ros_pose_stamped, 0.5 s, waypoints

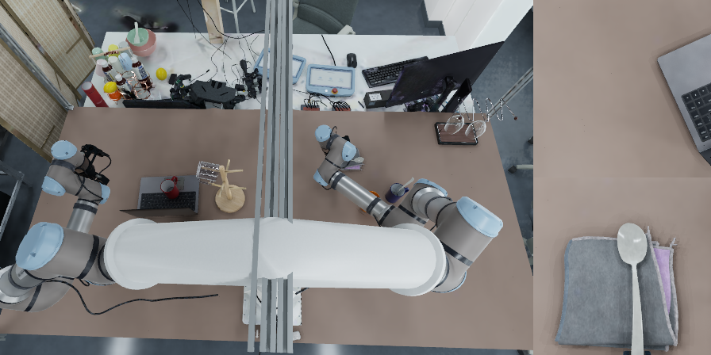R 658 -327 38, 4 -35 -94, -99 -10 0, 12. L 437 788 237, 4 6 -100, -33 -94 -7, 88. Camera -171 -4 1634, 41 2 -91, 2 -100 -1
right_pose: {position: {x: 0.6579, y: -0.3267, z: 0.0378}, orientation: {x: 0.730, y: -0.659, z: 0.134, w: 0.120}}
right_gripper: {position: 0.0122}
left_pose: {position: {x: 0.4370, y: 0.7876, z: 0.2372}, orientation: {x: -0.985, y: 0.169, z: -0.017, w: 0.033}}
left_gripper: {position: 0.0876}

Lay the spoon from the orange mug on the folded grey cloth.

right_pose: {position: {x: 0.6580, y: -0.3250, z: 0.0372}, orientation: {x: 0.730, y: -0.659, z: 0.134, w: 0.121}}
right_gripper: {position: 0.0251}
